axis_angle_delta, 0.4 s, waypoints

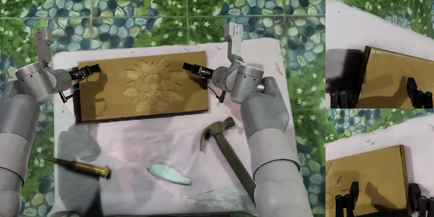R 560 -130 31, 44 34 -83, -12 -89 -43, 69. L 547 189 31, 38 -28 -88, 32 -86 41, 69. Camera 164 -23 1180, 24 0 -97, -1 -100 0

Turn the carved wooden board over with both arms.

right position: 0.0 0.5 0.0; rotation: 0.16 -0.62 0.77 0.2
left position: 0.1 -0.7 0.1; rotation: -0.66 -0.62 -0.43 0.4
